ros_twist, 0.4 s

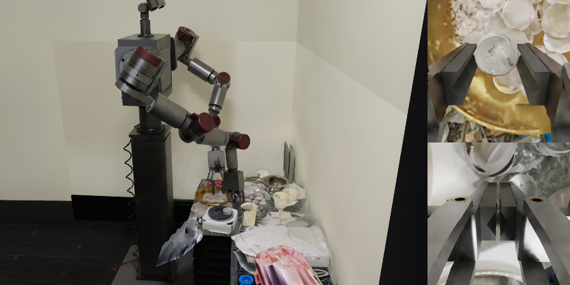R 363 -148 21, 12 -8 -99, 83 -54 14, 2. L 262 8 45, 10 -43 -90, -98 -21 0, 35. Camera 416 -1780 955, -9 93 -34, 100 10 0

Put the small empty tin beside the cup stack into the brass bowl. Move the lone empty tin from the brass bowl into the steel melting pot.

right_twist: {linear: {x: 0.009, y: 0.004, z: 0.024}, angular: {x: 0.00, y: 0.00, z: 0.00}}
right_gripper: {position: 0.001}
left_twist: {linear: {x: -0.005, y: 0.000, z: 0.023}, angular: {x: 0.00, y: 0.01, z: 0.09}}
left_gripper: {position: 0.030}
